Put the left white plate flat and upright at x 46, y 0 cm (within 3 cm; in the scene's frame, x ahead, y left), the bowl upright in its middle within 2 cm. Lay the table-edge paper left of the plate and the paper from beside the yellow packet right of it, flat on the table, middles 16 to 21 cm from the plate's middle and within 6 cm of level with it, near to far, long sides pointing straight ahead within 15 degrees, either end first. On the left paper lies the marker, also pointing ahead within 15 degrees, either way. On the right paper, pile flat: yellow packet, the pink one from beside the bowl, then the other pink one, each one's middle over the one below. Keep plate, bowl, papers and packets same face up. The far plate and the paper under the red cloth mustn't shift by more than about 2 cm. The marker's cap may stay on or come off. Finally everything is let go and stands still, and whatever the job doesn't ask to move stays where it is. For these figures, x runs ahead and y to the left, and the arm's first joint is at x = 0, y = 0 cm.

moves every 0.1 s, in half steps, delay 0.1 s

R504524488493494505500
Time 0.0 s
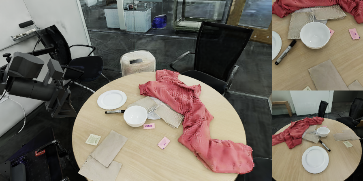C539 R432601354562568538552500415074

R507548478488488511500
R510592459478476520500
R513636445467464530500
R508672438461456539495
R500684437461450542495
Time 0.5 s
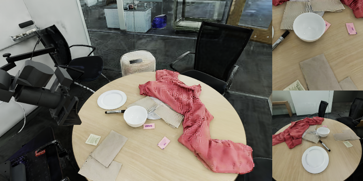C539 R437613345553578534560494421071

R497676436462448541500
R496668435464448539500
R493646444468454534500
R489628449473458531500
R484598460481468525500
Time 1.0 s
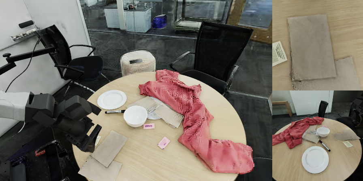C539 R441640334527593525580493441069

R486580466483476521500
R484554477489484515500
R484538484494490512500
R484528487495494511500
R484526487495498511500
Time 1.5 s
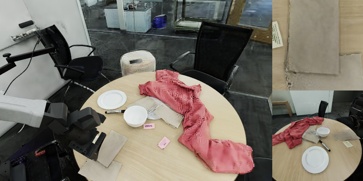C539 R441647331519595523586495450069

R484526487497500509500
R483526490497500509500
R483524490497500509500
R484520494497500509500
R485514493497500507500
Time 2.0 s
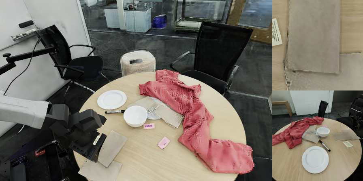C539 R440649330517596522587496450069

R489508495
R496504498
hold
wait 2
R519518504499500496500
R537538508500500493500
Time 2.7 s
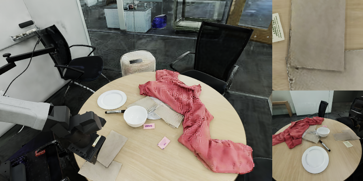C539 R439650330516596522587497450069

R548562510502500492500
R546574510500500493500
R525566505498500501500
R502558499496500512500
R496540498498500511500
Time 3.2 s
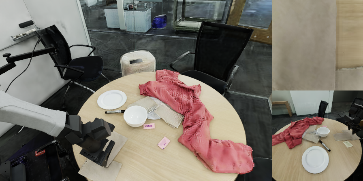C539 R445665331516596521587497450069

R503524501499500506500
R508510502498500501500
R510508500
R508510502498500501500
R507512503
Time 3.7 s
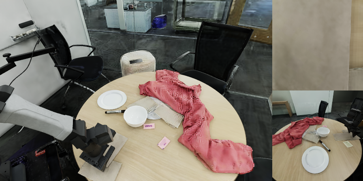C539 R443670331511597520587501450069

R508510502
R508508502
R499506503500512500500
R491506504500522500500
R479504505500532500500
R468502503500538500500
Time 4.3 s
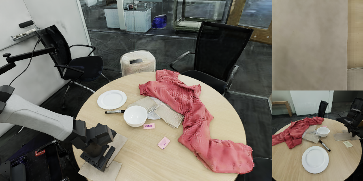C539 R444670331514597520583500445069

R461500500498540501500
R456500499498538504500
R462502502497528507500
R471504503498518508500
R480498506501510504500
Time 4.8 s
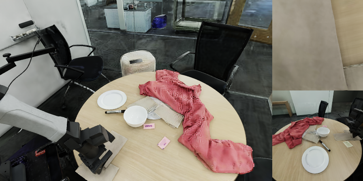C539 R440670330519597516572498430069

R484492509501506502500
R490484510502504499500
R494476512502504496500
R495478513
R499478513
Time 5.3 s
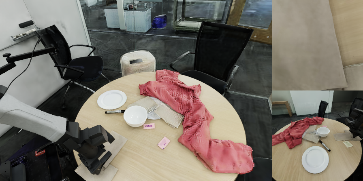C539 R439670330518597515570498429069

R502478513504500495500
R502478513504500495500
R504478512504500495500
R504478512504500495500
R505480511503500493500
R506486508
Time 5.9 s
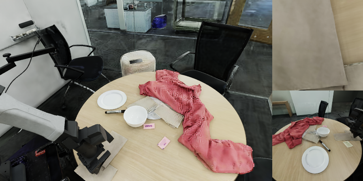C539 R439668331519597516570498428069

R503494505
hold
hold
hold
R512474504503500491500
R525446507506500481500
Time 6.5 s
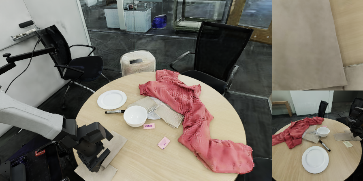C539 R439667331520597516570497428069

R538420544508514480500
R546410577509528484500
R543428601508538497500
R546444605507546503500
R537472579505544507500
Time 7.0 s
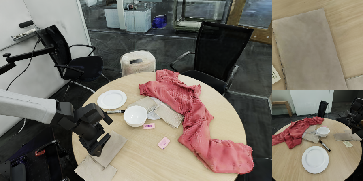C539 R445650346530594518561496421069

R524500556502540511500
R511514524500528510500
R514514510499518506500
R514510503497510502500
R514510503497506502500
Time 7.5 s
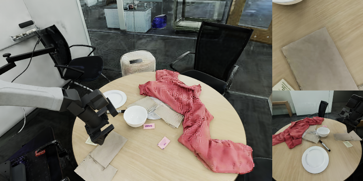C539 R446648353529595515547499412069

R514512503
R512514504
R508512502
R506506501
R506500501
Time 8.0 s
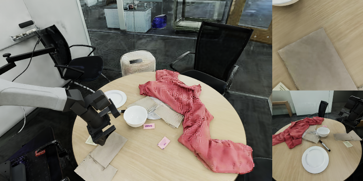C539 R447650353528595513546499411069

hold
hold
hold
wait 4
R515520507502500496500
R527540515504498492500
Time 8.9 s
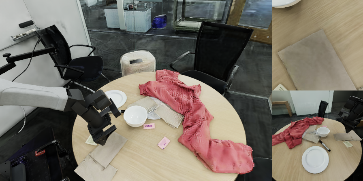C539 R448650354529595513546499411069

R535564519504498492500
R529580517504498495500
R509576506499500503500
R489568495495500511500
R480550492495500513500
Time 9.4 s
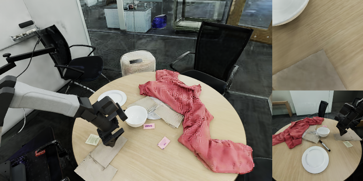C539 R455664357532593515546499411069

R484536494497500509500
R489526495497498507500
R491520497
R489522495499498506500
R489522495499500506500
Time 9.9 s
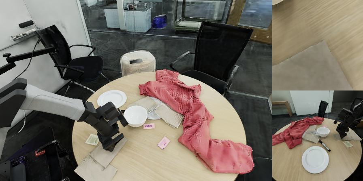C539 R453669356528595513546499411069

R492512498
R494506499501500502500
R494506499
R494506499
R494506499
R494506499
R494506499
R494506499
R494506499
R494506499
R496506498
R495506496
R495506496
R495506496
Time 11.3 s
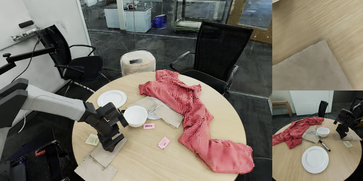C539 R453669356528595513546499411069

R495506496
R492512496498500504500
R489518495
R498520487496504505500
R508522480496508508500
R524526471496514508500
R540530463496520508500
R553532454495526503500
R565534443494528502500
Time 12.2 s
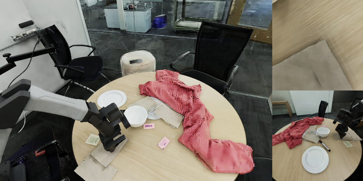C539 R456669355525596513540502409068

R566536437492528503500
R564536434491528504500
R562538431489528502500
R559538427488528504500
R558538426488528504500
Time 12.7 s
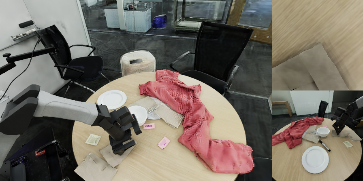C539 R468669351527596511526504404067

R559540423488528504500
R558538421487528502500
R558536421485528503500
R554534424485528503500
R552530428487526502500
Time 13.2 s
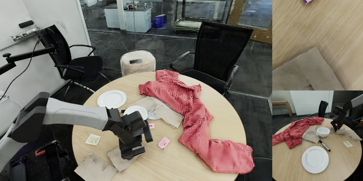C539 R479669345528596507512504401067

R543528432487522502500
R533526438488518501500
R522520448488514501500
R517514457488510501500
R514504461489508498500
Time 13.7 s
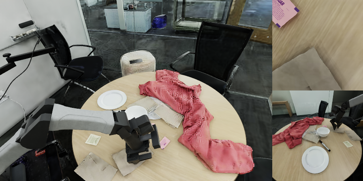C539 R485669341529595505505503400067

R517494464489508495500
R518486466491508494500
R519478468493508493500
R519480468493508493500
R518480470493506493500
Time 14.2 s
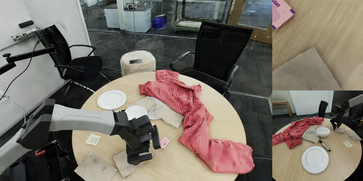C539 R485669340530595503504502400067

R517480471494506495500
R516480474494506495500
R517480476495506493500
R517480476495506493500
R515480480495504493500
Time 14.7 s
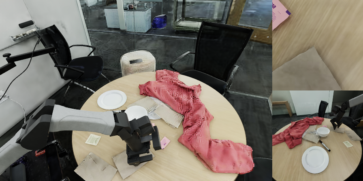C539 R486669338530595502503501400067

R515480483495504493500
R512482492497502495500
R509482499
R507484507
R502486513
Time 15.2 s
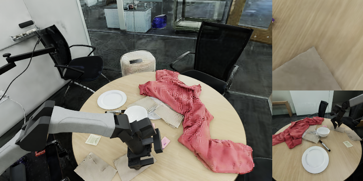C539 R487669334532595497500497400068

R501488516
R500490514
R500490514
R501490512
R502492506
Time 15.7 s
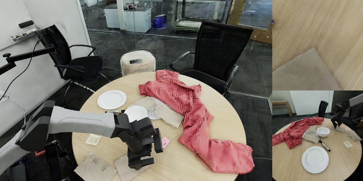C539 R488668334532595497500497400068

R502492506
R502492506
R501494504
R502494503
R501494502
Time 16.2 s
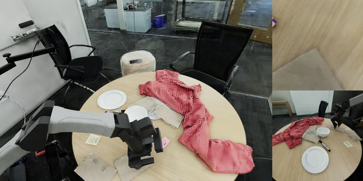C539 R488668335532595499500498400068

R501496502
R501496502
hold
hold
hold
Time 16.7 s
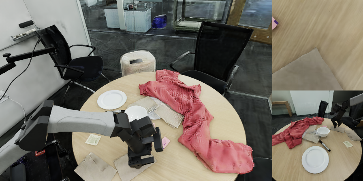C539 R488667335532595499500499400068

hold
R507470503501500494500
R515438504503500486500
R495408521507504483500
R469392536509506482500
R410434560511510498500
R368490576512514514500
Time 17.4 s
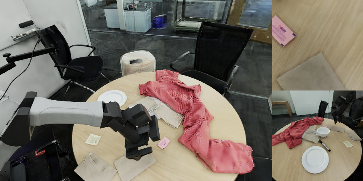C539 R486646340545589503500503400068

R338538582513518525500
R332558580512522531500
R333550574513524530500
R343532575515526526500
R346522577516528523500
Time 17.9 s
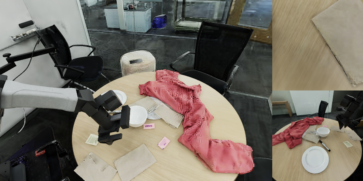C539 R453649357532595507493510401068

R345522578516528523500
R356526570513526523500
R370530558511526524500
R404530540508524519506
R427528524504522517506
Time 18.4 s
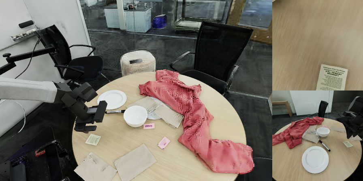C539 R429649372524596513484517403069

R457526508502516513500
R473524497500512510500
R482526491497510509500
R482526488496508508500
R485526489496506508500
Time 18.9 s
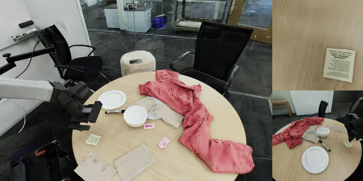C539 R423649375522596515477520405074

R484526487496504508500
R486522490496502505500
R491518494
R495512496
R499508498
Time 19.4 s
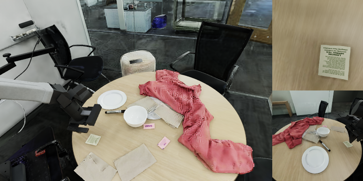C539 R422651374520597513475518405074

R499506498
R499506498
R499506498
R499506498
R499506498
R499506498
R499504498
R499504498
R499504498
R499504498
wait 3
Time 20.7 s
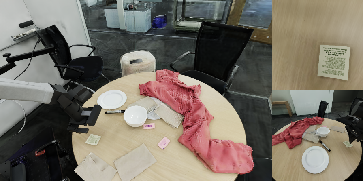C539 R422652374520597513475518405074

hold
R523516491490504490500
R548534481481508479500
R568554468471512469500
R580566454462514463500
R553562454466510475500
R524558454470506492500
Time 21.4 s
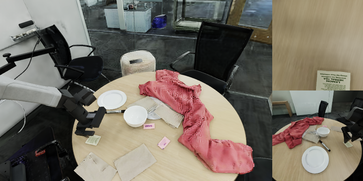C539 R432663371534594500473509404074

R506540467478504500500
R505528479486502500500
R504518485490500500500
R504514488493500500500
R502516489493500500500
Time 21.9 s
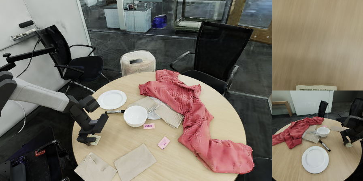C539 R430670367531595490471500404074

R502518489492500503500
R504510492493500500500
R508504494496500498500
R508504494
R507504493
R507504493
R507504493
R507504493
R507504493
R507504493
R507504493
R507504493
R507504493
R507504493
R507504493
R507504493
R505506494
R504508492
R504508492
R504508492
R504508492496500501460
R504508492496500501460
R504508492496500501460
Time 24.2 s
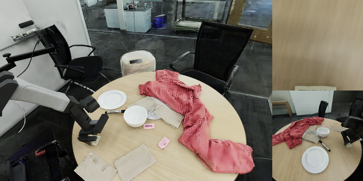C539 R431670367532594490472499404052

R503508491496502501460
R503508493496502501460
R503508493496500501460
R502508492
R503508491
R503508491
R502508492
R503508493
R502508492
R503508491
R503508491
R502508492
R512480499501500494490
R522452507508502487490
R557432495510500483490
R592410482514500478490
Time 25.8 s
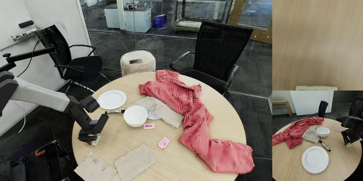C539 R431670366532594490472499404052

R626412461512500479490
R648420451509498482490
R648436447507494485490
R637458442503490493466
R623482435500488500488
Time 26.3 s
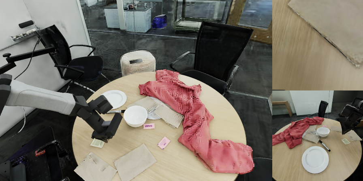C539 R458660354540591491469504405000

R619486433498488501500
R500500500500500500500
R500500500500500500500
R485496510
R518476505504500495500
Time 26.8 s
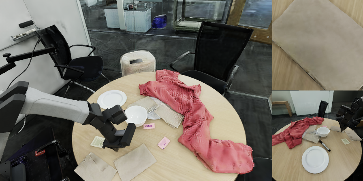C539 R463665347535593488471499404000

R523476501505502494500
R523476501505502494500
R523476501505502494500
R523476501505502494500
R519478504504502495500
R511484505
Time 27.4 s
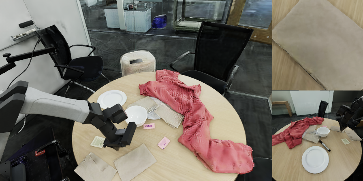C539 R466663347536592489470500405000

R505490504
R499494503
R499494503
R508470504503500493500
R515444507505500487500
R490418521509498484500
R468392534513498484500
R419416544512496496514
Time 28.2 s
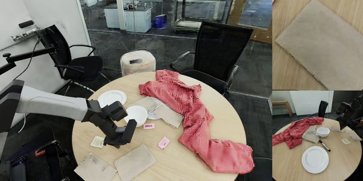C539 R466658347540591491470503405000

R374460557511494512513
R346504562507492524533
R340522560506494530518
R365512547507498524531
R390500542507500517518
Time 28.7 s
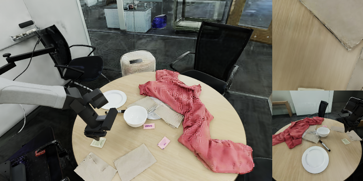C539 R440651359529596497475504403045

R421494530507502510529
R436496520506502508515
R455498509505502507508
R470498502
R477498499
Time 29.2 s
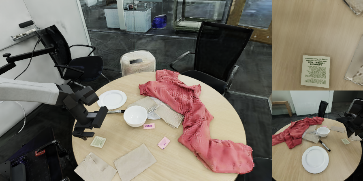C539 R431651363524597499475506403074

R479496498
R479498498
R486496500
R491498501
R496500498
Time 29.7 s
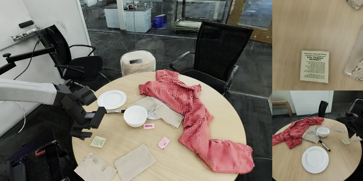C539 R429650363524597500474506404074

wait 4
R500502500
R502504499497498499500
R501506497
R502504499
R502504499
R502504499
R502504499
R502504499
R502504499
R500504500
R500504500
R500504500
R502504499
R502504499
hold
hold
hold
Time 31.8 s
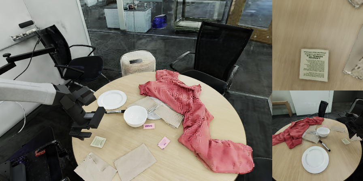C539 R428651363523597500475506403074

R524522503497504492500
R549540508494506485500
R564566505490508478500
R568580497486510476500
R540576487482508488500
R505572475479506505500
